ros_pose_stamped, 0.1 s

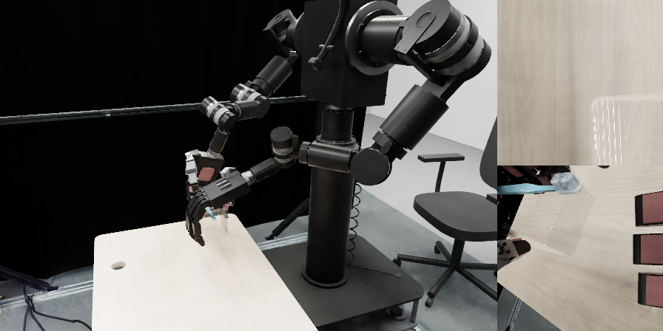R 529 -81 201, 87 30 -39, -40 -1 -91, 52, tips -26 92 160, -28 143 170, -32 165 146, -29 186 120. L 487 69 182, 34 -78 -52, -56 -61 55, 96, tips -36 -92 161, 22 -200 200, 14 -222 174, 5 -238 143. Camera 787 1213 804, -31 -89 -34, -94 33 0
right_pose: {position: {x: 0.5287, y: -0.0813, z: 0.2008}, orientation: {x: -0.648, y: 0.524, z: -0.291, w: 0.470}}
right_gripper: {position: 0.0517}
right_thumb: {thumb_x: -0.0256, thumb_y: 0.0919, thumb_z: 0.1599}
right_index: {index_x: -0.0275, index_y: 0.1433, index_z: 0.1704}
right_middle: {middle_x: -0.0316, middle_y: 0.1653, middle_z: 0.1464}
right_ring: {ring_x: -0.0288, ring_y: 0.1857, ring_z: 0.1204}
left_pose: {position: {x: 0.4871, y: 0.0694, z: 0.1819}, orientation: {x: 0.851, y: -0.196, z: 0.289, w: 0.393}}
left_gripper: {position: 0.0964}
left_thumb: {thumb_x: -0.0356, thumb_y: -0.0920, thumb_z: 0.1605}
left_index: {index_x: 0.0221, index_y: -0.1998, index_z: 0.2002}
left_middle: {middle_x: 0.0141, middle_y: -0.2222, middle_z: 0.1737}
left_ring: {ring_x: 0.0052, ring_y: -0.2383, ring_z: 0.1427}

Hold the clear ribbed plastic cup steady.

right_pose: {position: {x: 0.5279, y: -0.0882, z: 0.2030}, orientation: {x: -0.649, y: 0.522, z: -0.293, w: 0.470}}
right_gripper: {position: 0.0497}
right_thumb: {thumb_x: -0.0250, thumb_y: 0.0921, thumb_z: 0.1597}
right_index: {index_x: -0.0283, index_y: 0.1420, index_z: 0.1692}
right_middle: {middle_x: -0.0324, middle_y: 0.1639, middle_z: 0.1452}
right_ring: {ring_x: -0.0298, ring_y: 0.1839, ring_z: 0.1191}
left_pose: {position: {x: 0.4869, y: 0.0695, z: 0.1818}, orientation: {x: 0.851, y: -0.197, z: 0.290, w: 0.392}}
left_gripper: {position: 0.0959}
left_thumb: {thumb_x: -0.0365, thumb_y: -0.0915, thumb_z: 0.1605}
left_index: {index_x: 0.0221, index_y: -0.1993, index_z: 0.1998}
left_middle: {middle_x: 0.0148, middle_y: -0.2218, middle_z: 0.1733}
left_ring: {ring_x: 0.0058, ring_y: -0.2387, ring_z: 0.1429}
